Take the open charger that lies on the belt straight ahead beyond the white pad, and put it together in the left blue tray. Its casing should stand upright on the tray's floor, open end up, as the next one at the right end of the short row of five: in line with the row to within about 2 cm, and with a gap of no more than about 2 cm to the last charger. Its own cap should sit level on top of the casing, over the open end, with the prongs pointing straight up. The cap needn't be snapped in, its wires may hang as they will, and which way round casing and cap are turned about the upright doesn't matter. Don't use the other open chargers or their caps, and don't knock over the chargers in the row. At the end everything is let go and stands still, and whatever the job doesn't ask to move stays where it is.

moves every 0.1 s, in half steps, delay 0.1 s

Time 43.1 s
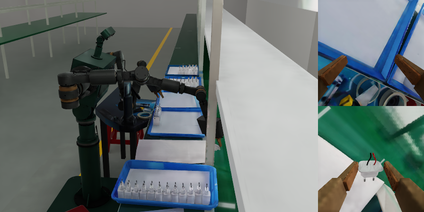C520 R574689629534594501556481420038e477600638 L502687820550586498542474413072e447692790

R500500500500500500504
hold
R500500500500500500490
hold
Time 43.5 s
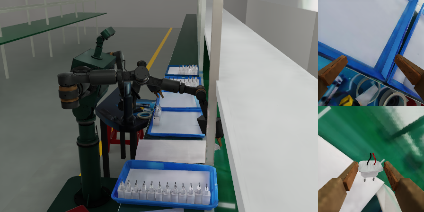C520 R574689629534594501557481420038e477600638 L502687820550586498542474413072e447692790

R500500502500500500504
R497500506e499494506
R488504517502500500490e494482517
R476508535504500500490e489470529
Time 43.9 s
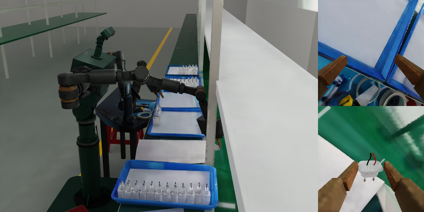C520 R573690630534594501556481419038e476598641 L502687820550586498542474413072e447692790

R463508546506498499504e482460542
R449510552e475454551
R437512549502502502490e470452556
R428510544e466452556
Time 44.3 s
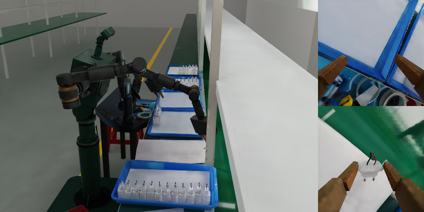C520 R565692639534594505556483419038e473590648 L502687820550586498542474413072e447692790

R423512531498502500504e464454556
R422514519494504501500e463460550
R429510510494502503490e467468544
R444506504496502500490e473478533
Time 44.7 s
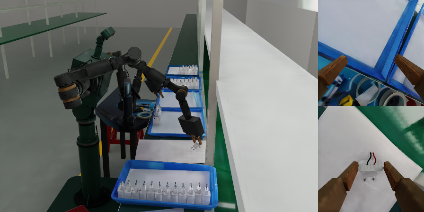C520 R547695646534594502555483418038e465581660 L502687820550586498542474413072e447692790

R468502502496502500504e482486520
R488500499e495496507
R498500500500500500490
hold
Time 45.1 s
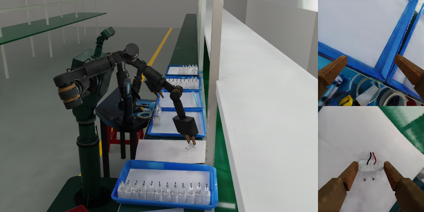C520 R543695645534594500554481418038e462579663 L502687820550586498542474413072e447692790

R500500500500500500504
hold
R500500500500500500490
R500502500
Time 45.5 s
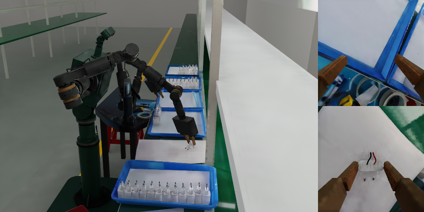C520 R543695645534594500554481418038e462579663 L502687820550586498542474413072e447692790

R500506500500500500504
R500506500
R500506500500500500490
R500506500
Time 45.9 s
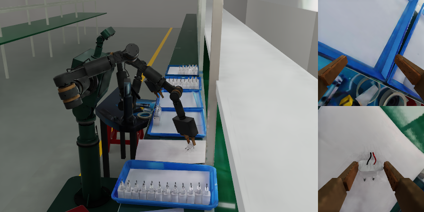C520 R543696645534594500554481418038e462579663 L502687820550586498542474413072e447692790

R500506500500500500504
R500506500
R500506500500500500490
R500506500
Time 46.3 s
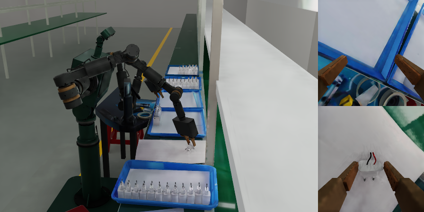C520 R543697645534594500554481418038e463580663 L502687820550586498542474413072e447692790

R500506500500500500504
R498506500
R500504500500500500490
hold
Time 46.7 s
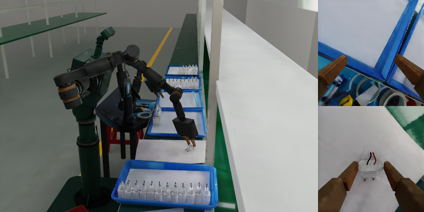C520 R543698645534594500554481418038e463580663 L502687820550586498542474413072e447692790

R500502500500500500504
hold
R500500500500500500490
R500500500500500500515
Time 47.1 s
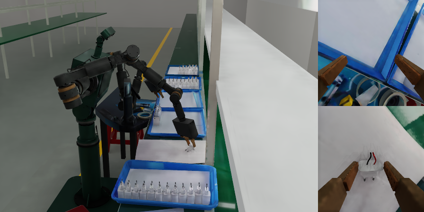C520 R543698646534594500554481418038e463580663 L502687820550586498542474413072e447692790

R500500500500500500516
R500500500500500500509
hold
hold
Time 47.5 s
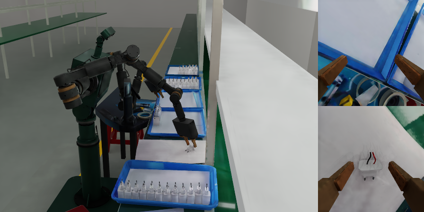C520 R543698646534594500554481418053e463579661 L502687820550586498542474413072e447692790

hold
R498500500506498495500
R498502500511498491500
R494502497519500488500
R493502495524500483500
R492504497526500481500
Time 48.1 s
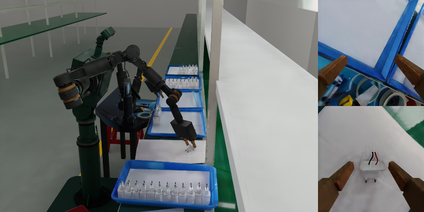C520 R542699645544589512554485417053e466575647 L502687820550586498542474413072e447692790

R491504495526500483500
R497498494519504490500
R494502499511502495500
R496504498511500493500
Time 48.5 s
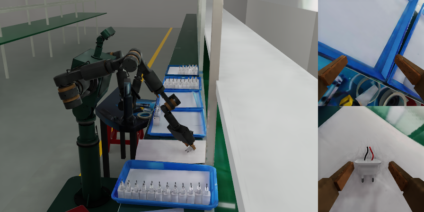C520 R542699644552582523553490416053e469573616 L502687820550586498542474413072e447692790

R498502498515502492500e486602280
R497504494511504495500e485586349
R500500502511504495500
R496502500508500495500
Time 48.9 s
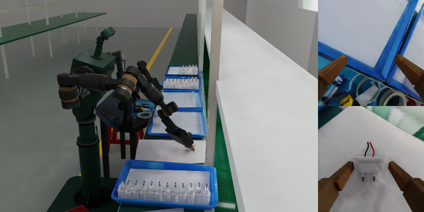C520 R541700645556577529553493416053e467589582 L502687820550586498542474413072e447692790

R496502500510500495500
R495508494509502493500
R498504498511500493500e480560444
R494508499511500495500
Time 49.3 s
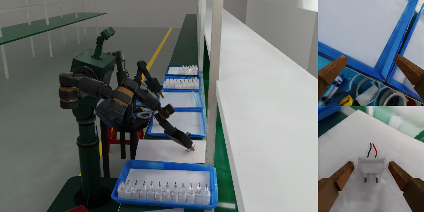C520 R540701644560572534553496415053e464599572 L502687820550586498542474413072e447692790

R496506496509500493500
R496506498508500495500
R498506498508502495500
R500506502509500493500
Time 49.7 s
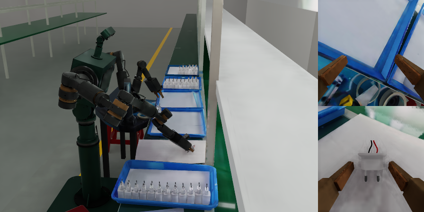C520 R540702644563568538553498415053e461607565 L502687820550586498542474413072e447692790

R502504502510500495500
hold
hold
hold
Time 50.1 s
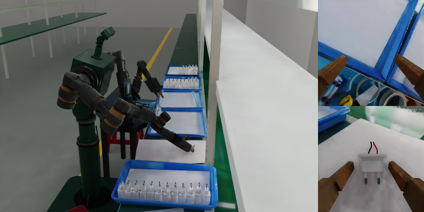C520 R540702644565564541553501415053e458614561 L502687820550586498542474413072e447692790

hold
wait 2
R500502500500500500464
R498502500500500500464
R498500500500500500474
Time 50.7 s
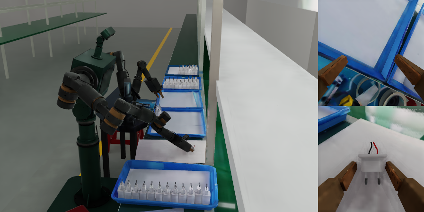C520 R540702644565564542554501416032e458614561 L502687820550586498542474413072e447692790

R500500500500500500485
R500500500500500500491
R500500500500500500491
R500500500500500500491
